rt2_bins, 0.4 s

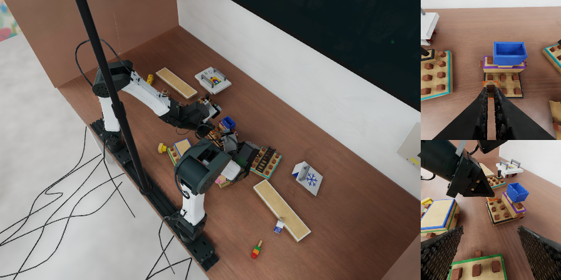R 316 -72 85, 33 83 -45, 93 -37 0, 91. L 355 48 75, 72 -7 -69, -9 -100 1, 12. Camera -168 -549 1070, 38 44 -81, 76 -65 0

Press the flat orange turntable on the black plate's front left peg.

0 128 128 128 128 128 128 0 128 128 128 128 128 128 255
